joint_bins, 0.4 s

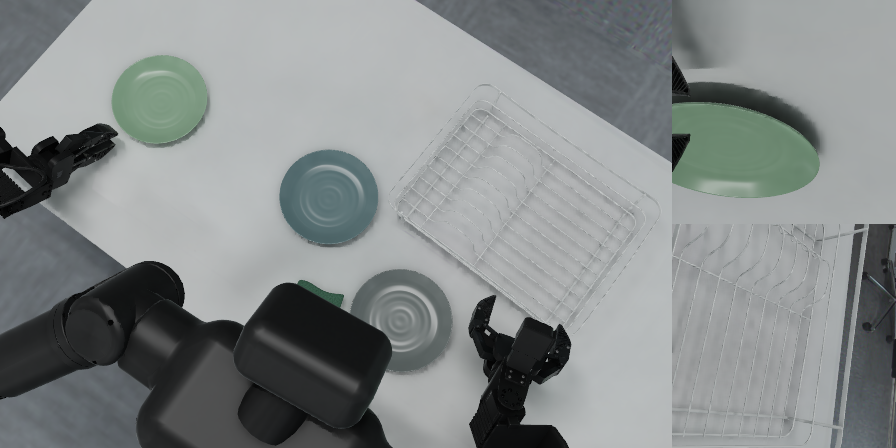R joints 26 -23 -17 -159 -57 72 -29, 368 -222 167, 79 13 -60, 16 -99 0, 108. L joints 47 34 53 -84 130 55 11, 235 585 57, 80 -11 -59, 58 -8 81, 25. Camera 26 -74 1433, 22 15 -96, 56 -83 0

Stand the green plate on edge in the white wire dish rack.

128 128 128 128 128 128 128 255 114 133 114 137 120 122 124 61
